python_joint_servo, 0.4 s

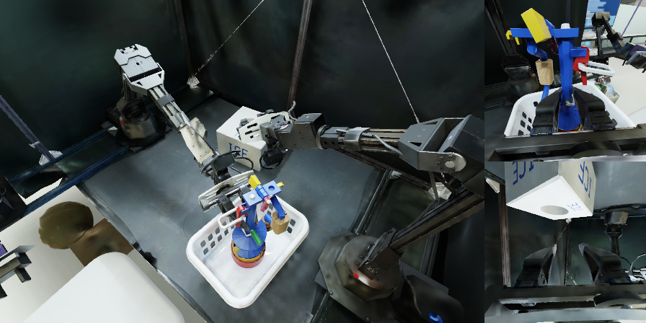R joints -8 -6 35 86 -20 100, 138 -8 213, 45 78 -44, -88 47 -7, 46. L joints -6 35 -5 28 -27 -25, -134 -211 178, -34 -94 -10, -94 34 1, 18. Camera -345 -354 654, 54 42 -73, 62 -79 0
right.servo_j([-0.145, -0.107, 0.604, 1.506, -0.356, 1.751])
right.gripper.move(0.046)
left.servo_j([-0.113, 0.617, -0.089, 0.488, -0.477, -0.431])
left.gripper.move(0.018)

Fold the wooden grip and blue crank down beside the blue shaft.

right.gripper.move(0.047)
left.servo_j([-0.110, 0.616, -0.089, 0.476, -0.480, -0.428])
left.gripper.move(0.000)
